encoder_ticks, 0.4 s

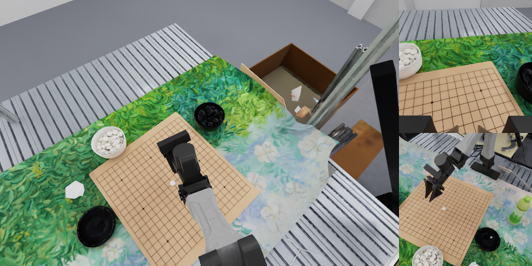R joints -17 97 51 17 -5 -6, 439 -126 102, 85 -17 -49, -17 -98 5, 27. Camera 150 -2 805, 39 -30 -87, -61 -79 0
1850,3157,2627,2243,1989,1980,27

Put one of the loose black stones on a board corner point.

1800,3278,2842,2103,1948,1899,29
